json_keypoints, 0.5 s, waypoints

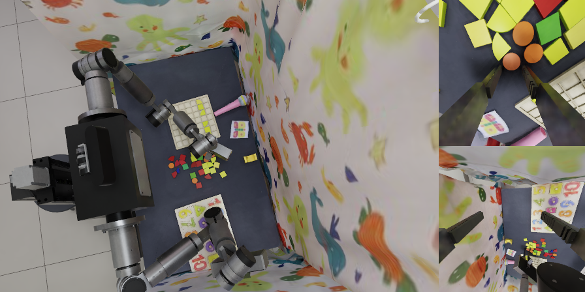R 376 -374 319, 28 -1 -96, -96 1 -28, 92. L 342 47 13, 1 0 -100, -76 65 0, 32. Camera 317 -184 1439, 4 17 -98, 98 -22 0
{"right": {"points": [342.4, -373.1, 434.3, 430.1, -374.8, 335.1, 322.7, -373.6, 303.3]}, "left": {"points": [341.2, 47.1, 132.7, 321.9, 64.2, 12.6, 361.8, 30.2, 12.8]}}

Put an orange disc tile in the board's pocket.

{"left": {"points": [336.6, 41.4, 132.7, 317.5, 57.9, 12.7, 356.3, 25.1, 12.8]}}
